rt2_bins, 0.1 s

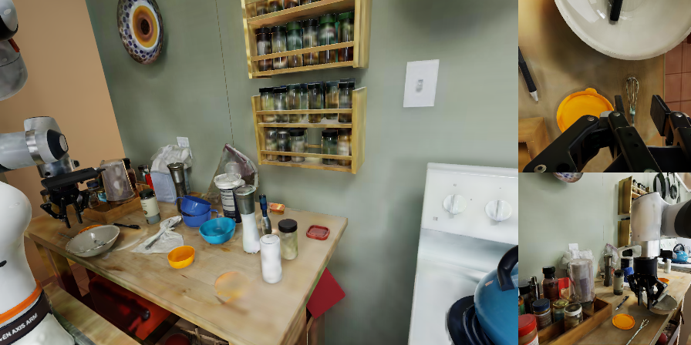R 267 368 79, -2 -6 -100, -100 8 2, 31. Camera -53 -612 467, 78 54 -32, 54 -84 -9

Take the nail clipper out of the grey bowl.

0 128 109 131 118 129 121 161
